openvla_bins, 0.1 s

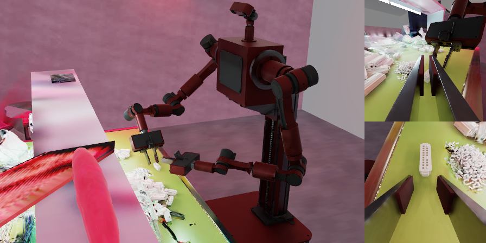R -144 196 1965, 30 91 -27, -88 17 -44, 35. L -83 181 1877, -89 -11 44, 45 -31 84, 7. Camera 878, 0 -94 -34

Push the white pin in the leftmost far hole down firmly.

127 127 129 128 128 128 101 128 128 128 128 128 128 16
